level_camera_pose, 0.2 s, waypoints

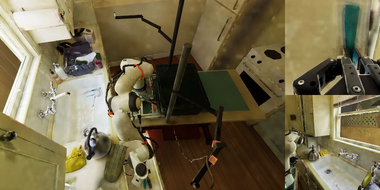R -1 1264 107, 3 100 1, 97 -3 25, 13. Camera 1273, 0 81 58, 100 0 0
R500816277503600501597497525013

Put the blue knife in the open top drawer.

R499816276500600500597500526000
